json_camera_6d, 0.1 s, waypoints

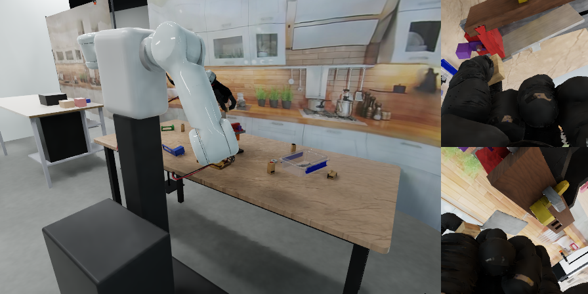R -21 -85 1195, 16 28 95, 7 95 -30, 68, tips -30 -111 196, -30 -195 196, 6 -121 123, 17 -127 123, 27 -118 106. L 38 -180 1190, 23 97 4, 76 -20 61, 8, tips 4 125 192, -7 149 196, 3 115 136, 20 117 137, 34 114 113. Camera 485, 0 -94 -34
{"right": {"position": [-0.021, -0.085, 1.195], "rotation": [0.985, -0.114, -0.128, 0.072, 0.952, -0.298], "gripper": 0.068, "thumb": [-0.030, -0.111, 0.196], "index": [-0.030, -0.195, 0.196], "middle": [0.006, -0.121, 0.123], "ring": [0.017, -0.127, 0.123], "little": [0.027, -0.118, 0.106]}, "left": {"position": [0.038, -0.180, 1.190], "rotation": [-0.604, 0.115, 0.789, 0.763, -0.204, 0.614], "gripper": 0.008, "thumb": [0.004, 0.125, 0.192], "index": [-0.007, 0.149, 0.196], "middle": [0.003, 0.115, 0.136], "ring": [0.020, 0.117, 0.137], "little": [0.034, 0.114, 0.113]}}

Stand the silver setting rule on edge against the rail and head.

{"right": {"position": [-0.022, -0.086, 1.196], "rotation": [0.985, -0.114, -0.126, 0.072, 0.952, -0.296], "gripper": 0.070, "thumb": [-0.030, -0.111, 0.196], "index": [-0.029, -0.194, 0.196], "middle": [0.006, -0.121, 0.123], "ring": [0.017, -0.127, 0.123], "little": [0.027, -0.118, 0.106]}, "left": {"position": [0.046, -0.173, 1.188], "rotation": [-0.576, 0.044, 0.817, 0.796, -0.200, 0.572], "gripper": 0.000, "thumb": [0.004, 0.125, 0.192], "index": [-0.007, 0.149, 0.196], "middle": [0.003, 0.115, 0.136], "ring": [0.020, 0.117, 0.137], "little": [0.033, 0.114, 0.113]}}
